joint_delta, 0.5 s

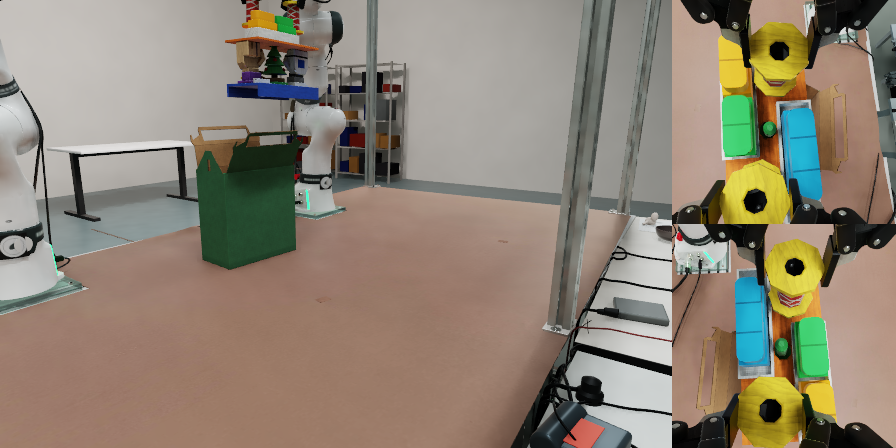R joints 43 -7 11 -76 10 86 -29, 270 -55 646, 3 32 -95, 100 -8 0, 48. L joints 86 -5 -131 -62 -18 75 41, 296 58 644, -7 -29 -96, -100 8 5, 52. Camera 1120 -907 397, -57 79 -24, 81 58 0

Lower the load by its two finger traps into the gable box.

R506357512333550543522460 L415600407383614592375460
